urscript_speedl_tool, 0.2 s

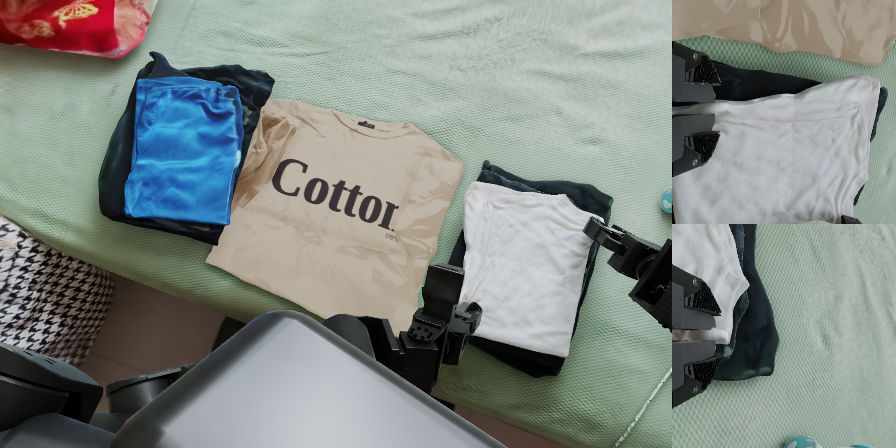R 470 822 175, 6 83 55, 94 15 -32, 9. L 213 840 41, 45 81 37, 88 -35 -31, 10. Camera 935, 0 98 22, 100 0 0

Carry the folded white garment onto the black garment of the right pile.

speedl(in_tool([-0.027, 0.024, 0.049, 0.00, 0.00, 0.00]), a=5) # right
rq_move(255) # right
speedl(in_tool([-0.034, -0.007, 0.058, 0.00, 0.00, 0.00]), a=5) # left
rq_move(255) # left
